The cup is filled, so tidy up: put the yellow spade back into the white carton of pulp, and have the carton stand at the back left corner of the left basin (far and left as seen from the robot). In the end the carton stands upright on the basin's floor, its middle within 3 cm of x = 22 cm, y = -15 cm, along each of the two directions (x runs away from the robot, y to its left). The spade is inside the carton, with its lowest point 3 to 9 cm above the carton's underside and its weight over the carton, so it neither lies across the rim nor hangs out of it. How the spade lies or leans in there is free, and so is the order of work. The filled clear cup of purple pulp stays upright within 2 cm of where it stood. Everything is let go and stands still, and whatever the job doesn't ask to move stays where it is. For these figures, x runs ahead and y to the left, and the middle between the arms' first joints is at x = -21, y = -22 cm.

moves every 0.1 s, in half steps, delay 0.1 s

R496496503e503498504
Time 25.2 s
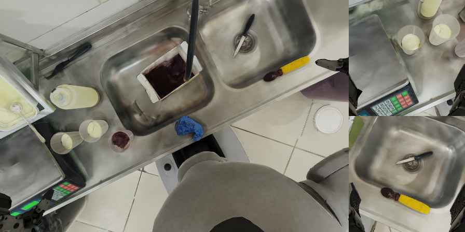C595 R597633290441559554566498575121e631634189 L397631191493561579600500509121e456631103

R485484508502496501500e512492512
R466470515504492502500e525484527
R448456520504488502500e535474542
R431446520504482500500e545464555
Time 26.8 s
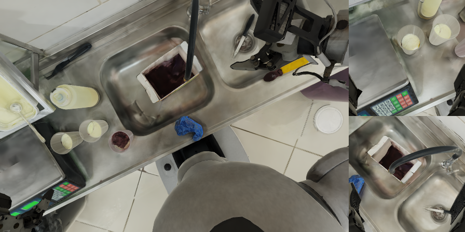C595 R524606282425563520526500597121e643590245 L397631191493561579600500509121e456631103

R427528436497484488500e450438562
R440524444501488489500e453446551
R455524451500490491500e459458540
R470522461499492493500e469470527
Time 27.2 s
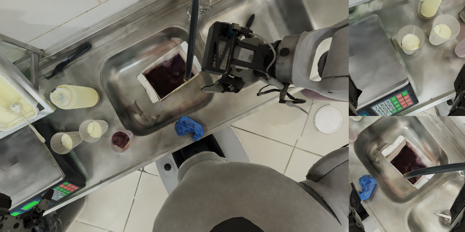C595 R509612269429569512516500599121e633578257 L397631191493561579600500509121e456631103

R484514479498496495500e481484515
R494506490e492494507
hold
hold
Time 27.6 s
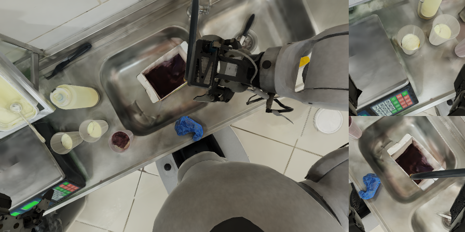C595 R507613266430571510514500599121e630575260 L397631191493561579600500509121e456631103

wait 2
R498502499e496498503
R492512498500496496500e487490509
R483524494500490491500e473480520
R473538491498486486500e455470529
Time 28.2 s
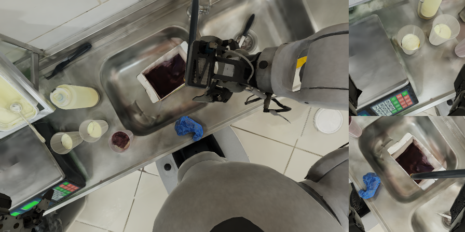C595 R506615266432572509513500599121e628573262 L397631191493561579600500509121e456631103

R469552487498482481500e439462535
R466564483499478479500e424458539
R464576483499476475500e410456539
R465588481500476471500e393456537
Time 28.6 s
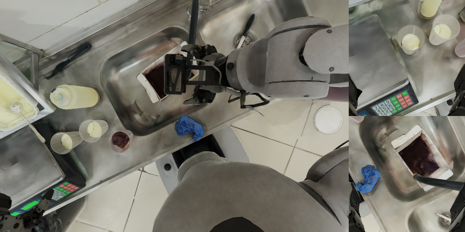C595 R500626263441581499499501600121e615566268 L397631191493561579600500509121e456631103

R468596478504474469500e381458531
R474602476505472467500e372462522
R478604481505472467500e366468511
R484604483507472468500e364476501
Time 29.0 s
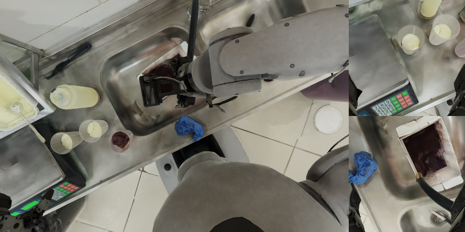C595 R494645259461592491481501598121e592558274 L397631191493561579600500509121e456631103

R490600484510472469500e365482490
R495594487512470470500e370490479
R498586490512472470500e376498471
R496576494512474475500e388504466
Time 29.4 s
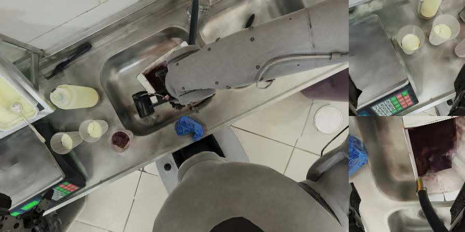C595 R492664257483598492462501592121e566555271 L397631191493561579600500509121e456631103

R496566494512476479500e402506464
R499554497511478481500e417508464
R499542497510482485500e436508467
R497530501509486491500e453506473
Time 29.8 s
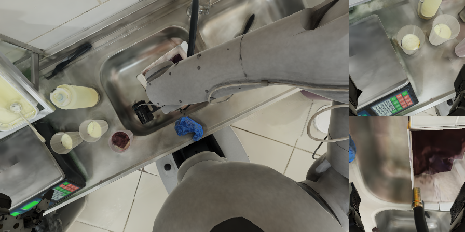C595 R492676256498600498448501585121e548556265 L397631191493561579600500509121e456631103

R498518499504492495500e472504484
R500508500e489502495
hold
hold
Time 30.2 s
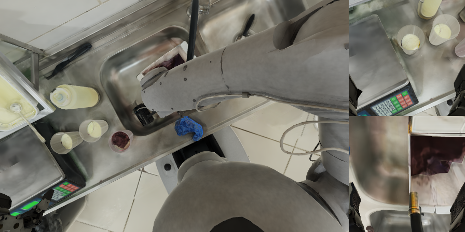C595 R491679256501600501444500583121e542557262 L397631191493561579600500509121e456631103

hold
hold
R502512501500500500460
R501524503500498500460
R503530504500500500467
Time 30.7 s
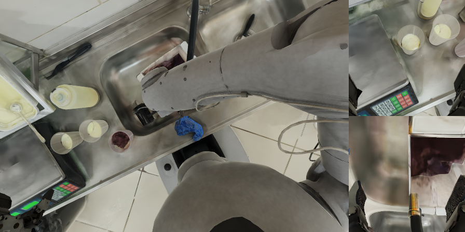C595 R491681256501600501444500583099e542558262 L397631191493561579600500509121e456631103

R503528504500500500486
R503526504501500498495
R501524503e502528514
R502522501e506526516
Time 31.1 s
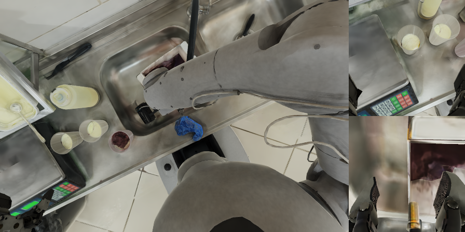C595 R492687257502600502443500582076e540562263 L397631191493561579600500509121e456631103

R501514498
R500510500499500502460
R499512502499500502460
R501514503500500500465
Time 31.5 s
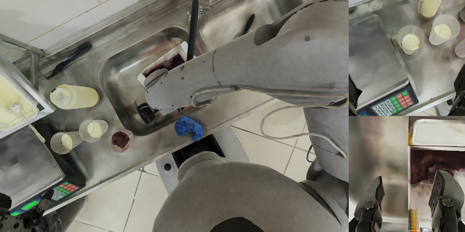C595 R492689256502600500443501582053e540565265 L397631191493561579600500509121e456631103

R501514503500500500484
R499512502500500500494e505518509
R499512502e506518512
R500510500
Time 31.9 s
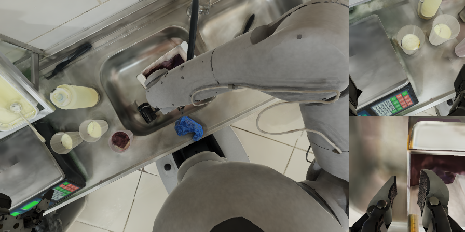C595 R492692256502600500443501582028e540568266 L397631191493561579600500509121e456631103

R500508500
R499506502
R499508502
R499508502
